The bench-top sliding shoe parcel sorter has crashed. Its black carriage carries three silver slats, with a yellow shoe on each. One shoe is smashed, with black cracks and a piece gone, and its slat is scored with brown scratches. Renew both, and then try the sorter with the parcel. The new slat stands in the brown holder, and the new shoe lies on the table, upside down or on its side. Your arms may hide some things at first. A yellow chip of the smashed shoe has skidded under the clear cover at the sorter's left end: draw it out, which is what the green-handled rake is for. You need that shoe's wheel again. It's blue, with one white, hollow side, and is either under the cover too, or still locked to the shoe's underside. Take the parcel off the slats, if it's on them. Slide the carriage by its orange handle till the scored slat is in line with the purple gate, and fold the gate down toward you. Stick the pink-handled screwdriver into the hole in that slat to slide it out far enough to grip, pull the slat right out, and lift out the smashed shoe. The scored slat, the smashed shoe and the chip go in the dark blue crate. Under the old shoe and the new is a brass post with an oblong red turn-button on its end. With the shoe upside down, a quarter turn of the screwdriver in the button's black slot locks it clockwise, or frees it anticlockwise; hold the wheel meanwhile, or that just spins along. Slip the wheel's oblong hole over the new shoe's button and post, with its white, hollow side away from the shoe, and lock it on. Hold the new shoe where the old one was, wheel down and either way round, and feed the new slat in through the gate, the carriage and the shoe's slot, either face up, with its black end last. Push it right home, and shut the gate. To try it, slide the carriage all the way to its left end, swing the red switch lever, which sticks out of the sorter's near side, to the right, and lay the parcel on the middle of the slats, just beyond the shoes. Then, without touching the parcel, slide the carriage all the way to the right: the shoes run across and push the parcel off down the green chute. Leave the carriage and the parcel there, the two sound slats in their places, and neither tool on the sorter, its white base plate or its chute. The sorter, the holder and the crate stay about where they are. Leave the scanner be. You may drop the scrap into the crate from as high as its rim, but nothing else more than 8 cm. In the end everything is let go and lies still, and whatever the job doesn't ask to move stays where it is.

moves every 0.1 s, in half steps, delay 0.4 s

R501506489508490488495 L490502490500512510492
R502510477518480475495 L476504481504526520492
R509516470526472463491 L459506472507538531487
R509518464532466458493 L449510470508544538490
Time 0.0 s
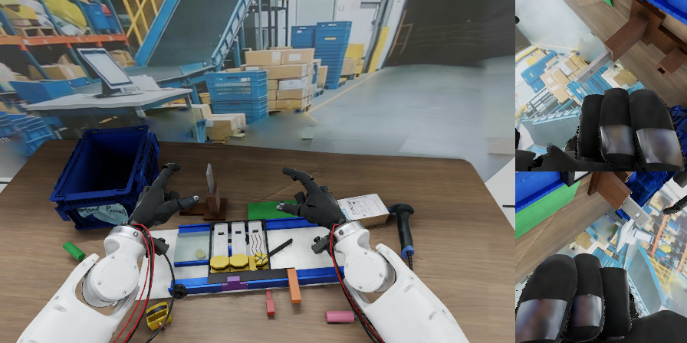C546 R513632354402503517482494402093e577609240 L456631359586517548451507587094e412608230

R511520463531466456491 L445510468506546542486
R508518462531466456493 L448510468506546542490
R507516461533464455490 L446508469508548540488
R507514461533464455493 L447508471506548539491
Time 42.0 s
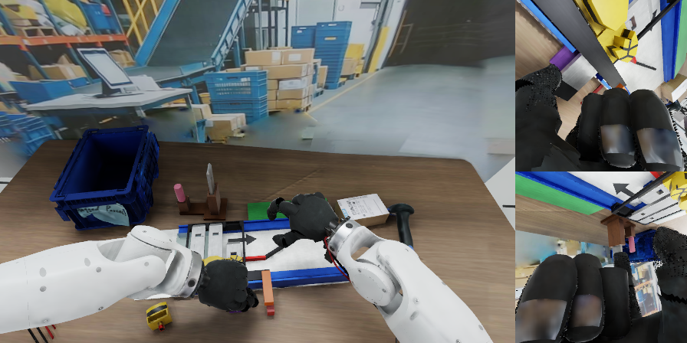C546 R509636339426567504517524404035e582608232 L484662313498598518599500510047e392578267

L499502498500500500488
L499502498500500500491
L499502498500500500491
L499502498500500500492
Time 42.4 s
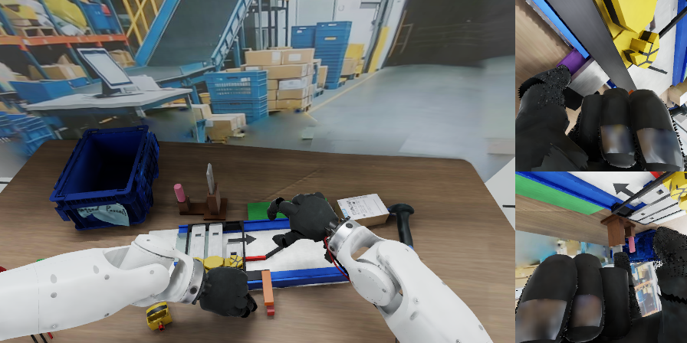C546 R509636339426567504517524404035e582608232 L484664312498598517599500510034e393579267

L499502498
L501500470
L504500442
L506502420
L506500417
L507500414
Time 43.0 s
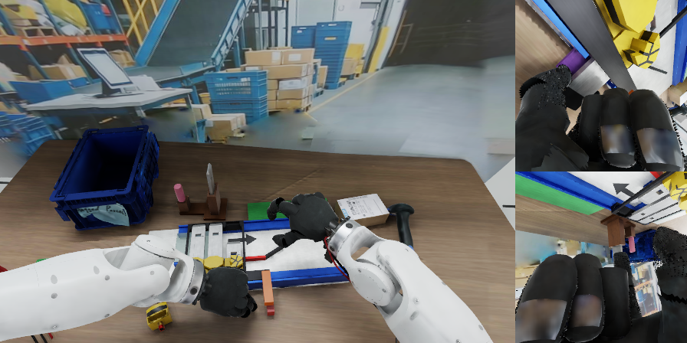C546 R509636339426567504517524404035e582608232 L484664311498598518599500511034e392579265

L507500414
L506498420
L506496425
L494484461497492497490
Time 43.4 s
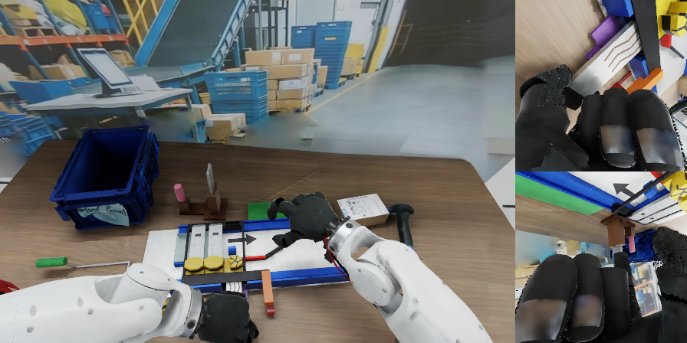C546 R509636339426567504517524404035e582608232 L485664293498598518599500511034e388579259

L485474491496484493490
L462452542498468488490
L447436567496456485490
L433428589497448484490
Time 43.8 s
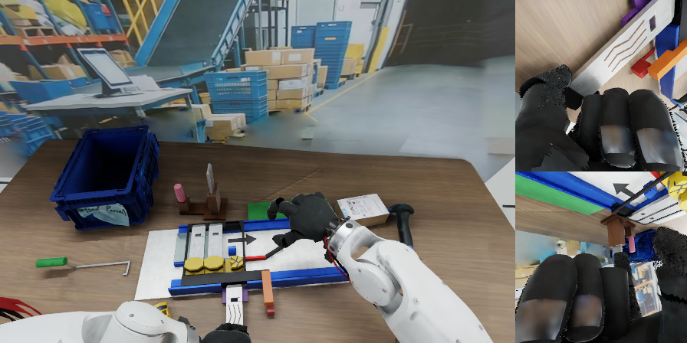C546 R509636339426567504517524404035e582608232 L485662282499599516599498514034e383577254

L432426590496448483490
L429428593496448483490
L430428597498446481490
L430430597499446483490
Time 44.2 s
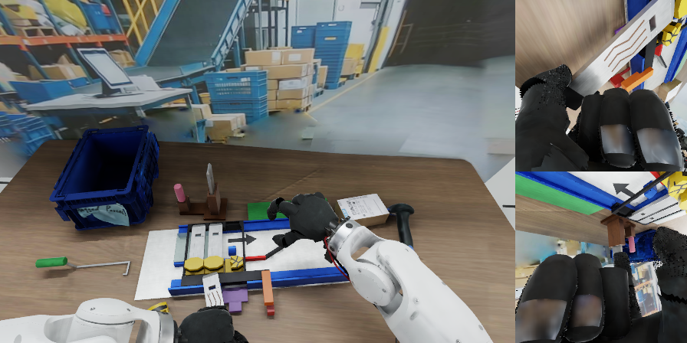C546 R509636339426567504517524404035e582608232 L476652293505599513591490541034e378570249

L430432597499448483490
L427436600498448481490
L424440602496446483490
L422442603497446484490
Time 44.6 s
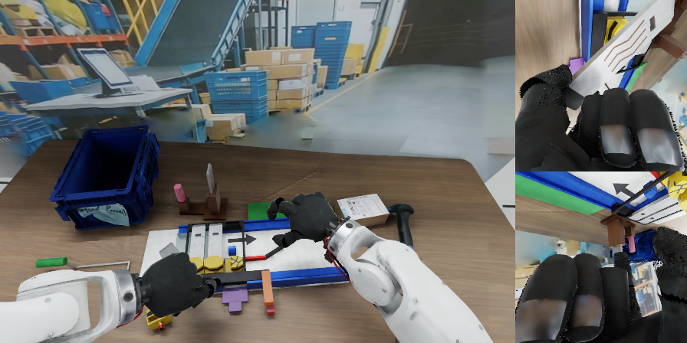C546 R509636339426567504517524404035e582608232 L461637314515598512561481577034e373561243

L425442604499448483490
L425446604499448483490
L425448604498448481490e510522518
L426452605498448481490e513532525
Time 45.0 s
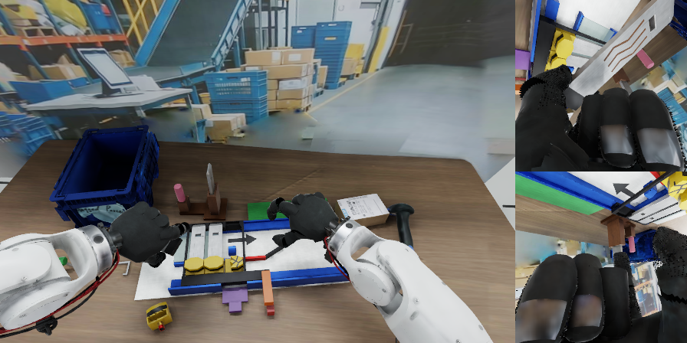C546 R509636339426567504517524404035e582608232 L445625334523596515524479595034e372558243

L425458604495448481490
L426462602495450481490
L424456609498448481490
L424462609498448481490
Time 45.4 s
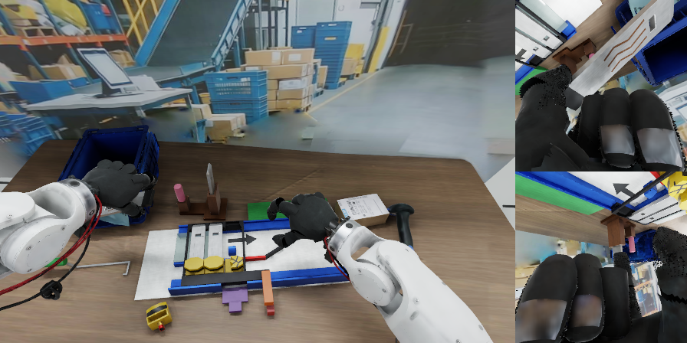C546 R509636339426567504517524404035e582608232 L431617352528594522489481597034e374560246

L426464608499448480490
L428468604498450481490
L431472601498454481490
L447490580499464486490
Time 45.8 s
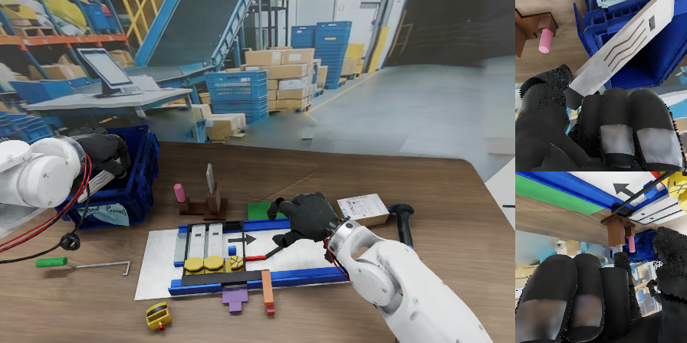C546 R509636339426567504517524404035e582608232 L415611372530591528451489587034e380566257

L462510557498472488490
L483548530498486494490
L496574514
L503594500
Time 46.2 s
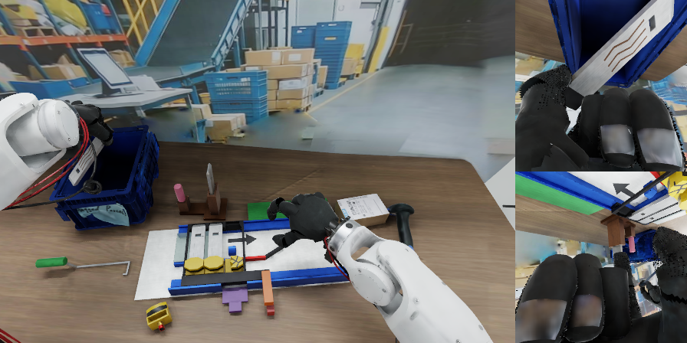C546 R509636339426567504517524404035e582608232 L400609392530588537424499565034e390570271

L503596497
L503570497
L503546497
L503518500
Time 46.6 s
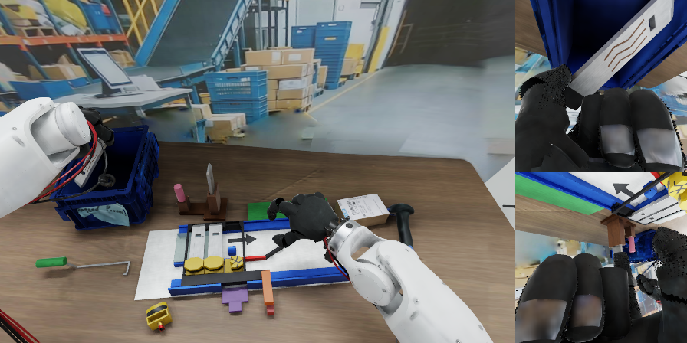C546 R509636339426567504517524404035e582608232 L398621395530588538421500562034e396573275

L503506500
hold
hold
L504498502
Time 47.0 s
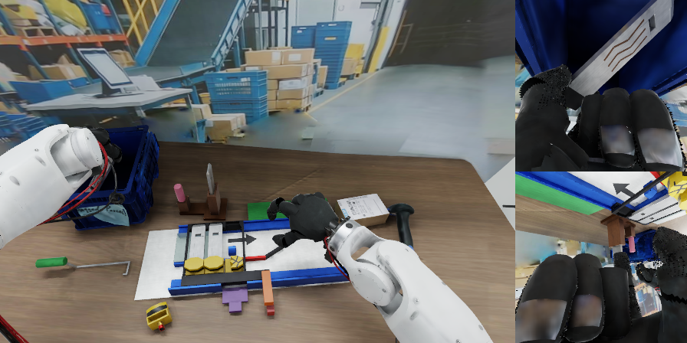C546 R509636339426567504517524404035e582608232 L398631395530588537421501562034e399577275

L504498502
hold
hold
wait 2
L499500498500500500514
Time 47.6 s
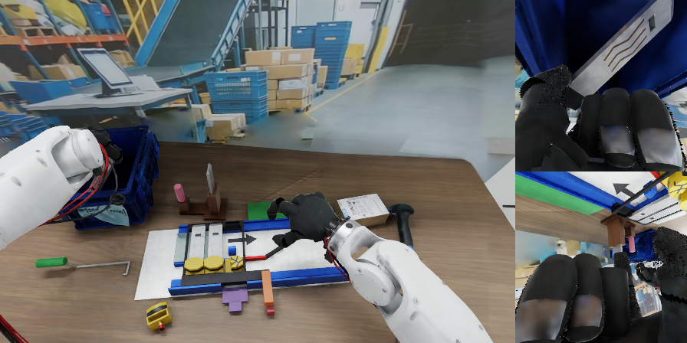C546 R509636339426567504517524404035e582608232 L398631395530588537421501562034e399577275

L496500495
L494502492500500500507
L490504490
L501484486500502500505
L513464484498504501500
L546472465497514505500
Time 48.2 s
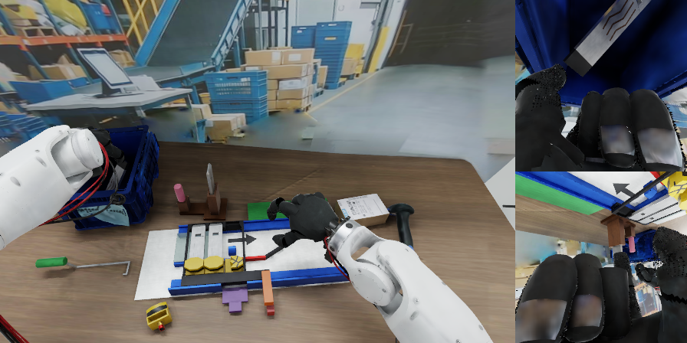C546 R509636339426567504517524404035e582608232 L398631394531588537422501562042e398577274

L573488444494522508500
L597508425489528509500
L603512417489530509500
L607516416489532509500
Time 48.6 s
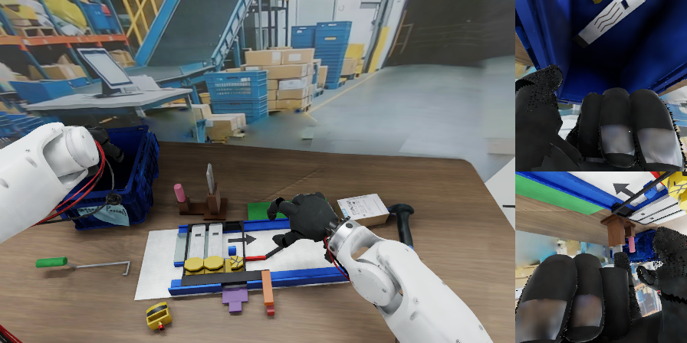C546 R509636339426567504517524404035e582608232 L402626391531588536424500565046e394576271

L607520416489532509500
L607526416489532509500
L605530416489532509500
L603536417489532509500
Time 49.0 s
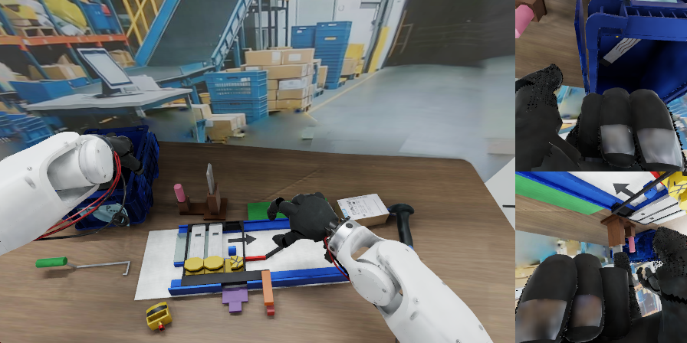C546 R509636339426567504517524404035e582608232 L425627374532592521441502581046e389575266

L604538419489530509500e514522499
L607544419489530509496e521530503
L609548418489530506500
L603552420489530506500
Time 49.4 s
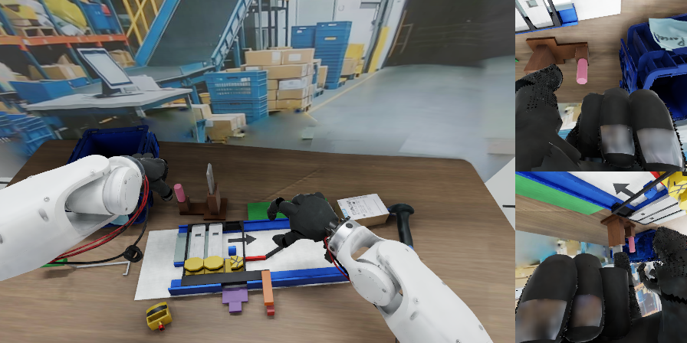C546 R509636339426567504517524404035e582608232 L444632360530595509458504591046e388576264

L601556422489530509500
L589554429489528509500
L580546439491524505500
L552532462495516504500
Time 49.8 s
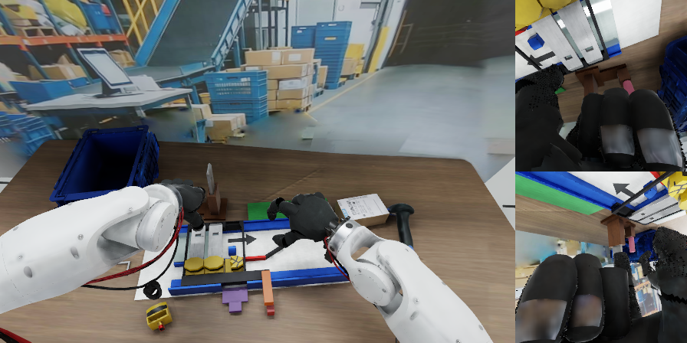C546 R509636339426567504517524404035e582608232 L465640345525597498478508597045e393580266

L532524473495510504500
L511514485e510514497
L503504495e505510493
L500504497
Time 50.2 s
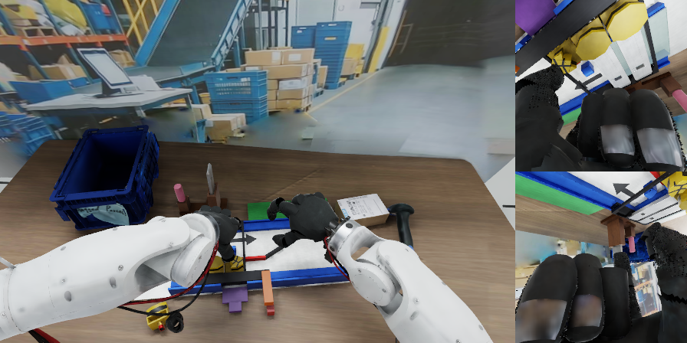C546 R509636339426567504517524404035e582608232 L481649333520597489494513599045e399584269

L500502497
L499502498
L497502500
L499502498
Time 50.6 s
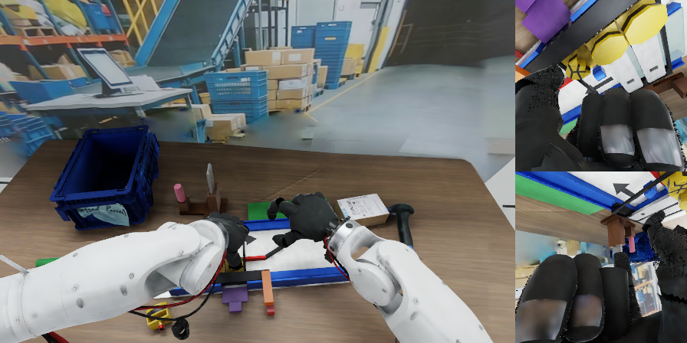C546 R509636339426567504517524404035e582608232 L483650331518597487495514599045e401586269

hold
L502526499
L504552499
L507556496
L506544495
L504522499500500500482
L502508499500500500482
